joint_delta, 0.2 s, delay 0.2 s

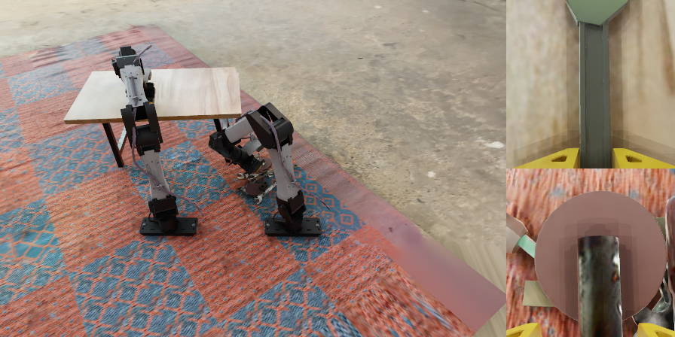R joints 45 108 64 -49 43 98, 297 -79 54, 46 -51 -73, -77 -64 -4, 41. L joints 20 95 109 -72 8 14, 378 329 300, 53 4 -85, 7 -100 0, 13. Camera -741 -84 990, 73 0 -68, 0 -100 0

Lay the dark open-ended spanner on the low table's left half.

R485523467555505465501 L499497502501498498495
